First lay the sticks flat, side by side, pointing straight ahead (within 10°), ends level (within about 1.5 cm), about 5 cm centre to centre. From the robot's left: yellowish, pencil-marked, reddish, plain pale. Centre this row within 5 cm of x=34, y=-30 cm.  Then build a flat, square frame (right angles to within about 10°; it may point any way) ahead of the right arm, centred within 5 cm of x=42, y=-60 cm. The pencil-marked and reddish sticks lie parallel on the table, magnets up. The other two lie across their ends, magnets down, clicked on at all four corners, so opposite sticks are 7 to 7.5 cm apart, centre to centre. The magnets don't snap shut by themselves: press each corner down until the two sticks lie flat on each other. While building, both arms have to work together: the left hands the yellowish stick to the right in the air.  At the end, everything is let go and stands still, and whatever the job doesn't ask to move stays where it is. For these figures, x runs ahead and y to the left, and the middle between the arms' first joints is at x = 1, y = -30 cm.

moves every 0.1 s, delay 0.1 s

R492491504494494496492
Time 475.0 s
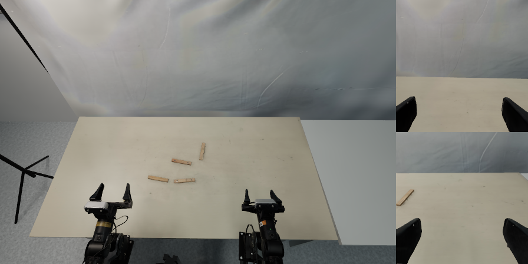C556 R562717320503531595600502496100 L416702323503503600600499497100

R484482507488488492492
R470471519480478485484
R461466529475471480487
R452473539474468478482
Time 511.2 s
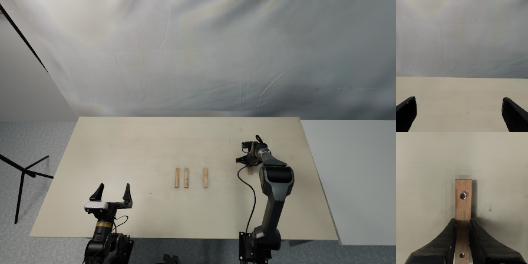C556 R567760370500599511600500501017 L416702323503503600600499497100

R502499502
R502499502
R502499502
R502499501
R502499502
R502500501
R501499501
R501499501
R501500501
R501499501
R501499502
R502499502
R502499501
R501499501
R501500501
R501499501
R502499501
R502499501
R501499501
R501500501
R501500501
R501499501500501500514
R500499501500500500510
R500498500500500500522
R500496500500500500515
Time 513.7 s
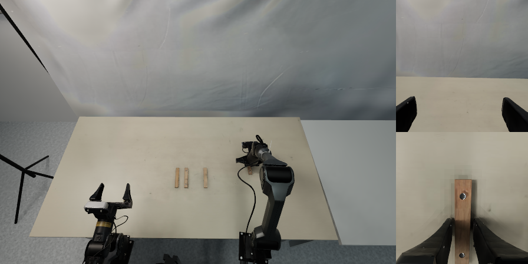C556 R567760370500599511600499501033 L416702323503503600600499497100

R500491500500500500508
R500485500
R486474498
R473463497
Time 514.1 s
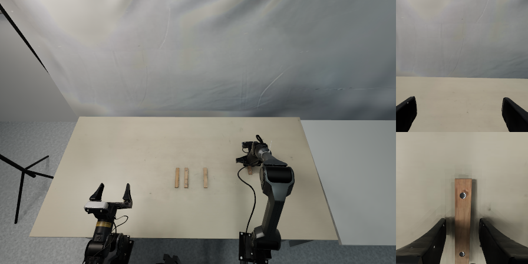C556 R567758370500599510600500501041 L416702323503503600600499497100

R451465493
R436472490
R428482486
R426487484
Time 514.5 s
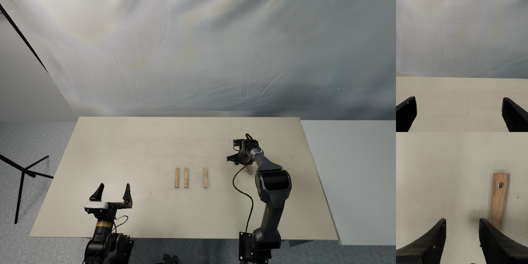C556 R548750367500599511600500502041 L416702323503503600600499497100

R426491482
R427492482
R426493485
R427496486
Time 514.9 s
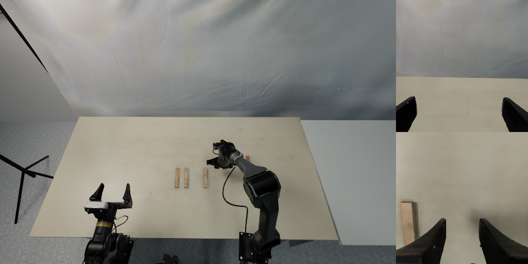C556 R522748362500599512600500502041 L416702323503503600600499497100

R427501485
R427503484
R428506485
R430509485
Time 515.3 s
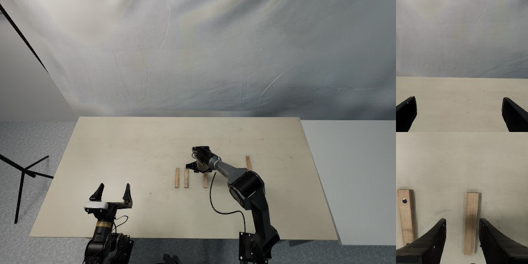C556 R497750357500599512600500502041 L416702323503503600600499497100

R446514488
R461518491
R481519495
R494517500
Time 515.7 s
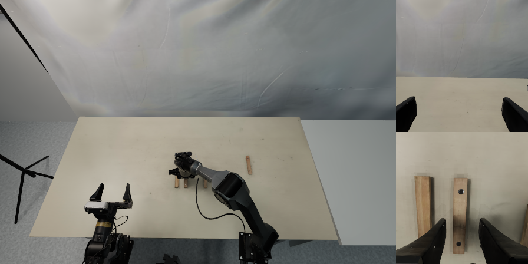C556 R482756352501599511600499502041 L416702323503503600600499497100

R499511502
R499507503
R500503502
hold
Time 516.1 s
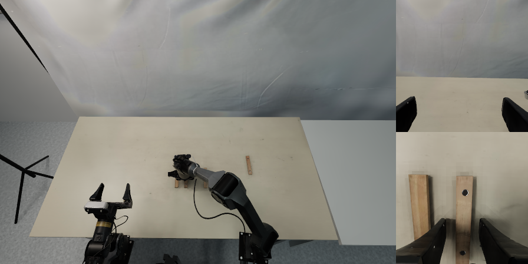C556 R481760352502599511600498501041 L416702323503503600600499497100

hold
hold
hold
R501500501500500499466
R501500501500500499466
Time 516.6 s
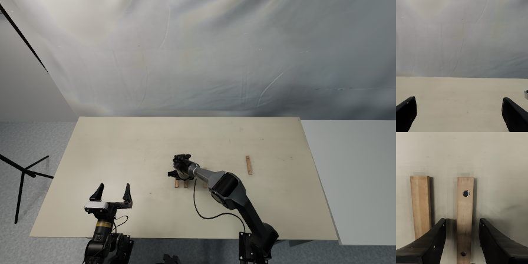C556 R481760352501599511600498501028 L416702323503503600600499497100

R501500500499500499480
R502500500499500499492
R502494500499500499492
R501488500499500499492
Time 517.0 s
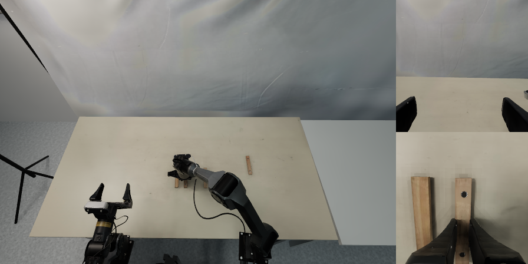C556 R481759353502599511600498501016 L416702323503503600600499497100

R514478503
R526467507
R546466513
R560470517
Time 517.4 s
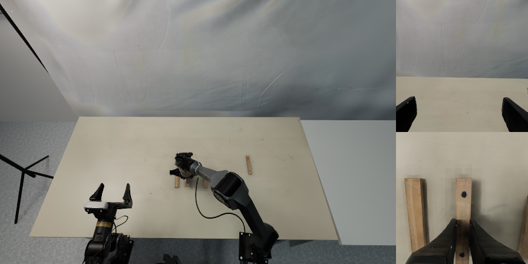C556 R488754355503599511600497500016 L416702323503503600600499497100

R569479518
R571484518500500502490
R569488519502499503490
R568490519502499503490
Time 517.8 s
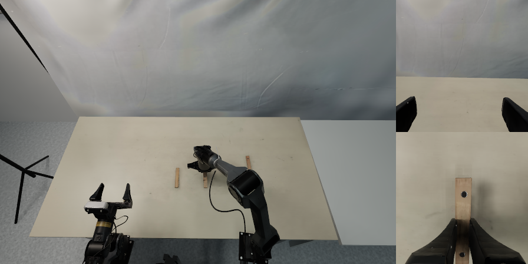C556 R512750360504599509600496499016 L416702323503503600600499497100

R568494520502499502490
R568497520502499502490
R566502519502499502490
R564506519502498502490
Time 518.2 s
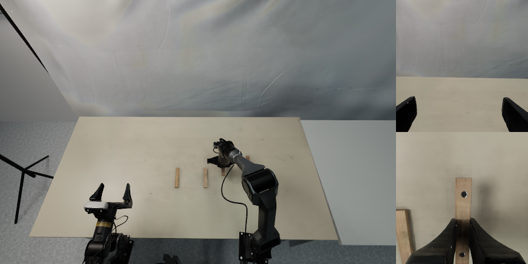C556 R536751366503600509600497499016 L416702323503503600600499497100

R546512515502498502490
R530519510
R513520505
R503518502
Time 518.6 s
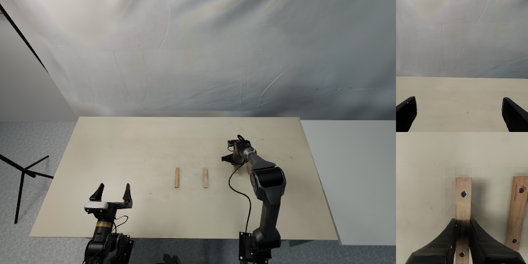C556 R548756370501599510600499500016 L416702323503503600600499497100

R500511502
R499508502
R499503502
R499501502
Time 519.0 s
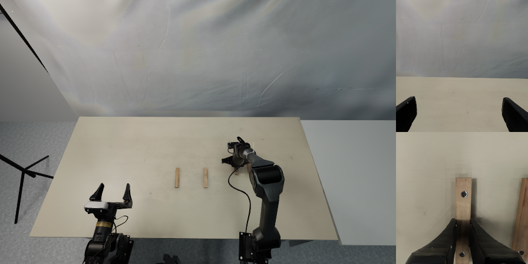C556 R548760370501599511600499501016 L416702323503503600600499497100

hold
hold
hold
R500500500500500501514
R500500500500500501511
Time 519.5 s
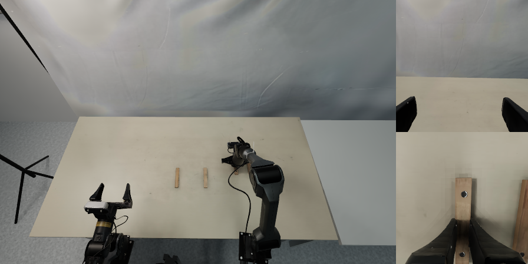C556 R548760370501599511600499500019 L416702323503503600600499497100

R500498500500500501523
R500496500500500501515
R500491500500500500508
R500485500
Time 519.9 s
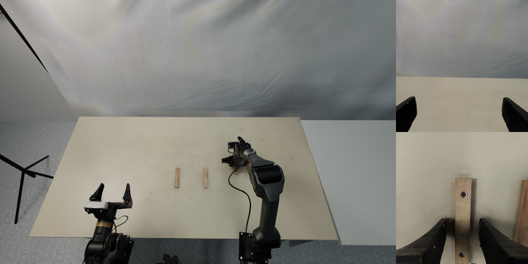C556 R548760370500599511600500500041 L416702323503503600600499497100

R489473495499500500500
R478461493499501500500
R457462485497500500500
R441470479496500500500
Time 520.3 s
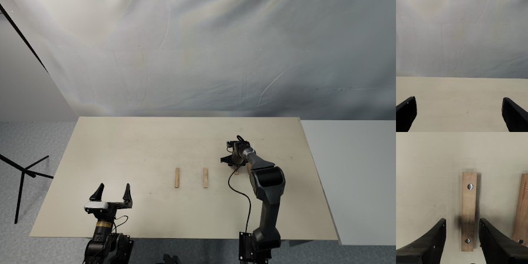C556 R543753368500600509600500500041 L416702323503503600600499497100

R433482473494500499500
R431489471494500499500
R433497472494501499500
R435506472494501499500
